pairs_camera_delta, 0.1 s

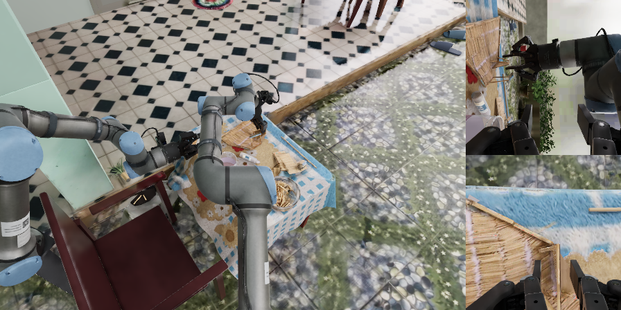R 134 -124 1423, 33 56 76, 56 54 -63, 33. L -122 -66 1218, 86 -40 31, 0 -62 -78, 50. Camera 1087, 0 -62 -78

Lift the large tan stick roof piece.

R: position x=+1 y=+5 z=+5 rotation rx=-0.1 ry=+0.0 rz=+0.0 grip=+1 | L: position x=+0 y=+0 z=+0 rotation rx=+0.0 ry=+0.0 rz=-0.1
